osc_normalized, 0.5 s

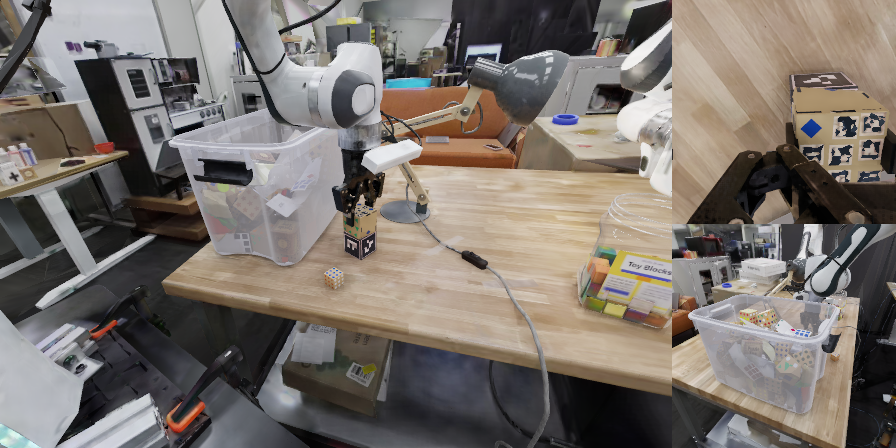R 598 -101 95, 1 1 -100, -97 24 -1, 57. Camera 69 -414 425, 71 51 -49, 56 -83 -5

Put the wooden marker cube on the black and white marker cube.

[-0.002, 0.004, 0.000, 0.000, 0.000, 0.000, 0.61]
